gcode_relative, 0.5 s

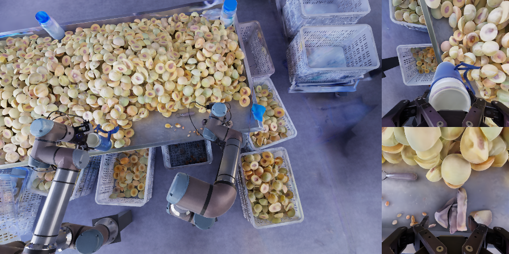R 528 -482 72, 0 0 -100, 2 -100 0, 87. L 510 200 281, -8 -24 -97, 95 -30 0, 83. Camera 248 -282 1354, 21 -4 -98, -19 -98 0

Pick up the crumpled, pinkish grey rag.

T1 G91 G1 X0.0 Y0.3 Z-3.5 A0.1 B0.3 C0.3 S87.6
T2 G91 G1 X0.0 Y0.0 Z0.0 A0.0 B0.0 C0.0 S42.6
